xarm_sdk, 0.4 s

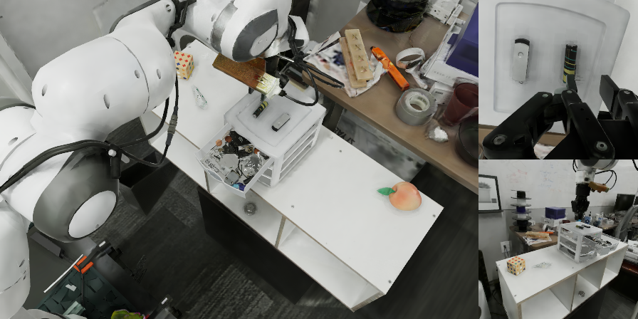R 694 40 535, -1 2 -100, -14 99 2, 32. Camera 215 -326 1333, 35 31 -89, 67 -75 0
arm.set_servo_cartesian([693.6, 40.1, 535.3, 178.9, -0.5, -171.9])
arm.set_gripper_position(308)

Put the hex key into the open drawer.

arm.set_servo_cartesian([696.1, 41.9, 532.3, 178.1, 0.7, -157.0])
arm.set_gripper_position(313)
